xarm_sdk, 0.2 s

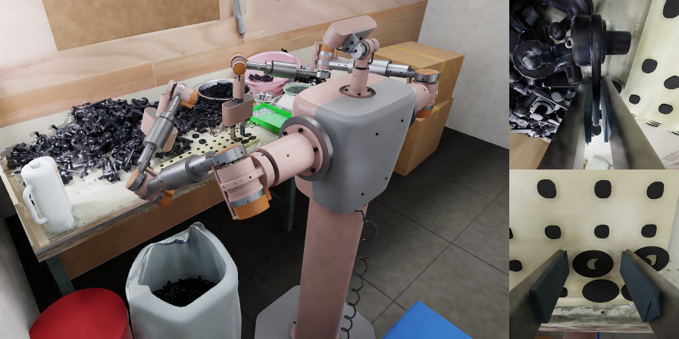R 540 -18 36, 10 -1 -100, 9 -100 2, 45. L 600 335 55, 33 23 -92, -92 -14 -36, 6. Camera -487 752 740, 63 -53 -56, -64 -77 0
right.set_servo_cartesian([539.9, -18.4, 35.5, 178.7, -5.6, 5.3])
right.set_gripper_position(490)
left.set_servo_cartesian([600.0, 335.2, 55.4, -158.3, 9.8, -77.4])
left.set_gripper_position(67)

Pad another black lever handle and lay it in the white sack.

right.set_servo_cartesian([539.8, -18.4, 35.7, 178.7, -5.5, 5.3])
right.set_gripper_position(503)
left.set_servo_cartesian([589.8, 334.1, 88.2, -158.0, 9.3, -77.7])
left.set_gripper_position(0)
